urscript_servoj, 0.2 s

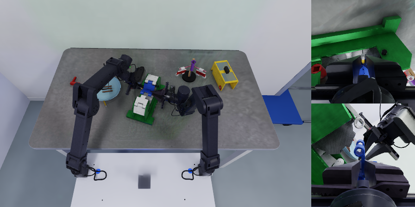R joints 15 129 52 71 -56 113, 410 -37 106, 32 95 0, 48 -16 87, 6. L joints -23 132 118 -58 29 88, 449 30 96, 3 -55 -84, 91 -33 25, 7. Camera -166 -34 928, 52 -2 -85, -1 -100 2
servoj([0.2560, 2.2581, 0.9143, 1.2435, -0.9721, 1.9707]) # right
rq_move(238) # right
servoj([-0.3943, 2.3103, 2.0626, -1.0126, 0.5144, 1.5362]) # left
rq_move(234) # left

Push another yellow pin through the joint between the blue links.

rq_move(255) # right
servoj([-0.4080, 2.3052, 2.0588, -1.0017, 0.5011, 1.5194]) # left
rq_move(255) # left
